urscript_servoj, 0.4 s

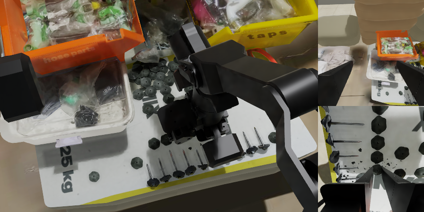R joints 5 110 56 -39 0 -86, 292 -147 13, -5 -1 -100, 100 2 -5, 13. L joints -1 69 73 -44 0 1, 349 165 328, 75 -1 -66, -3 -100 -2, 86. Camera 104 5 739, 33 -11 -94, -31 -95 0
servoj([0.0845, 1.9221, 0.9845, -0.6823, 0.0052, -1.5010]) # right
rq_move(217) # right
servoj([-0.0113, 1.2128, 1.2678, -0.7745, 0.0042, 0.0224]) # left
rq_move(0) # left

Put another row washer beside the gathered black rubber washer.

servoj([0.0868, 1.8849, 1.0192, -0.7556, 0.0051, -1.4987]) # right
rq_move(240) # right
